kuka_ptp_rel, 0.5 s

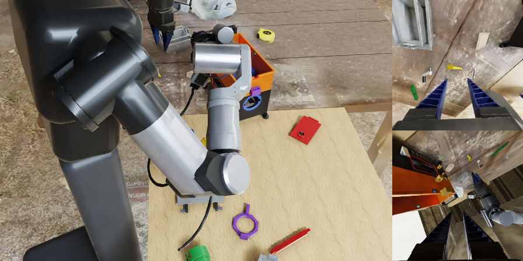R joints -33 -31 32 -127 -49 58 114, 357 97 274, 32 80 -50, -73 55 41, 28. L joints -67 89 -80 -104 92 63 47, 317 361 121, 0 0 -100, 15 -99 0, 51. Camera -108 -718 895, 32 61 -73, 89 -46 0

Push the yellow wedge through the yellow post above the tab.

R: PTP_REL {A1 -4.28, A2 4.28, A3 1.50, A4 3.85, A5 1.38, A6 5.01, A7 0.15}
R: GRIP(28.6)
L: PTP_REL {A1 3.95, A2 -0.98, A3 -2.06, A4 2.68, A5 -2.04, A6 -4.92, A7 4.74}
L: GRIP(50.0)
